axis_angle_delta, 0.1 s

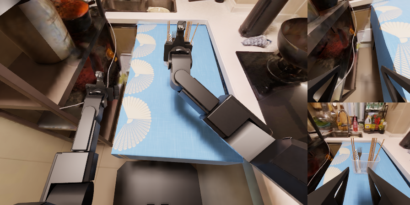R 696 -69 207, 96 -5 -27, -5 -100 1, 45. L 609 272 26, 85 8 -52, 1 -99 -14, 99. Base. Camera 218 26 540, 50 0 -86, 0 -100 0

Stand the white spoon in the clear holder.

right position: -1.5 0.6 2.3; rotation: 0.06 1.00 0.02 8.2; gripper: 5.6
left position: 0.0 0.0 0.0; rotation: -0.28 0.60 0.75 0.1
base: 0.0 0.0 0.0
